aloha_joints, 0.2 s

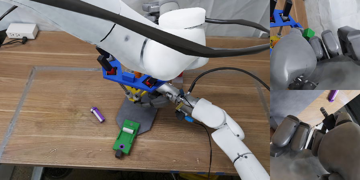R joints -43 -25 -23 -77 -10 27 26, 531 24 110, -20 85 -49, -97 -23 -1, 27, tips -29 -149 234, -28 -187 237, -7 -141 131, 15 -145 126, 32 -144 124. L joints -95 1 125 -123 -4 44 -52, 518 23 431, 43 77 -48, 89 -45 6, 19, tips -47 146 236, -46 174 236, -18 134 146, 1 139 144, 16 150 121. Camera 2 10 853, 61 3 -79, 5 -100 1
[-1.658, 0.021, 2.174, -2.140, -0.077, 0.766, -0.902, 0.20, -0.047, 0.146, 0.236, -0.046, 0.174, 0.236, -0.018, 0.134, 0.146, 0.001, 0.139, 0.144, 0.016, 0.150, 0.121, -0.757, -0.439, -0.401, -1.351, -0.172, 0.475, 0.454, 0.28, -0.029, -0.149, 0.234, -0.028, -0.187, 0.237, -0.007, -0.141, 0.131, 0.015, -0.145, 0.126, 0.032, -0.144, 0.124]

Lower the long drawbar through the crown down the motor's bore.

[-1.642, 0.009, 2.182, -2.145, -0.074, 0.786, -0.894, 0.00, -0.047, 0.146, 0.236, -0.046, 0.174, 0.236, -0.018, 0.134, 0.146, 0.001, 0.139, 0.144, 0.016, 0.150, 0.121, -0.757, -0.439, -0.401, -1.351, -0.172, 0.475, 0.454, 0.00, -0.030, -0.148, 0.234, -0.028, -0.186, 0.236, -0.007, -0.141, 0.131, 0.015, -0.145, 0.126, 0.032, -0.144, 0.124]
